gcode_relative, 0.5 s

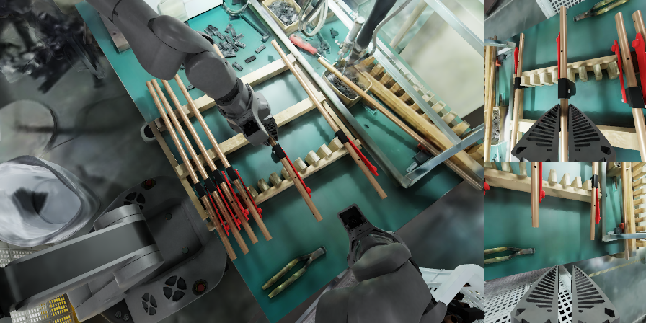R 606 -340 171, 36 -1 -93, 93 -3 36, 26. L 565 -1 114, 34 -29 -90, -93 5 -37, 15. Camera 353 -215 850, 15 25 -96, 86 -51 0

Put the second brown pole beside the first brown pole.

T1 G91 G1 X0.0 Y0.0 Z0.0 A0.0 B0.0 C0.0 S26.6
T2 G91 G1 X115.7 Y-31.2 Z-0.4 A0.2 B-1.6 C1.6 S11.0
